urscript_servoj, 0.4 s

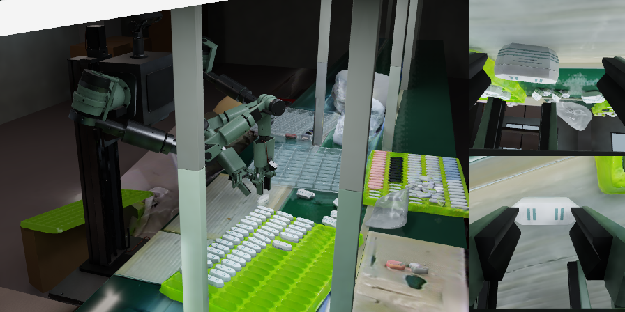R joints 162 -109 -105 -52 19 117 63, 436 20 70, 1 0 -100, -28 -96 0, 37. L joints 20 91 21 -116 -15 103 51, 392 49 42, 72 -18 -67, 20 98 -5, 74. Camera 938 -1677 846, -32 88 -34, 94 34 0
servoj([2.8357, -1.8994, -1.8293, -0.9048, 0.3328, 2.0397, 1.0975]) # right
rq_move(129) # right
servoj([0.3486, 1.5869, 0.3671, -2.0292, -0.2705, 1.7995, 0.8857]) # left
rq_move(6) # left

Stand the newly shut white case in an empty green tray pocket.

servoj([2.8680, -1.8757, -1.8871, -0.9042, 0.4253, 2.0453, 0.7664]) # right
rq_move(121) # right
servoj([0.4059, 1.3380, -0.2520, -2.0887, -0.9250, 1.8436, 0.8383]) # left
rq_move(0) # left
